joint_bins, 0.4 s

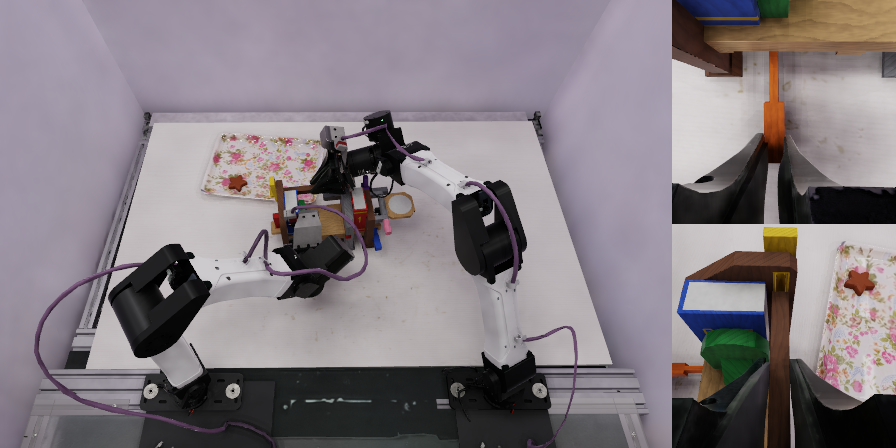R joints 27 127 100 -11 -66 -36, 411 66 151, -11 96 -26, 99 12 2, 14. L joints -55 94 50 -19 -40 -52, 266 83 42, 73 9 -68, 13 -99 0, 14. Camera -189 24 952, 53 -1 -85, 0 -100 0

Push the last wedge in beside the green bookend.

128 128 128 128 128 128 0 131 129 128 133 129 133 0
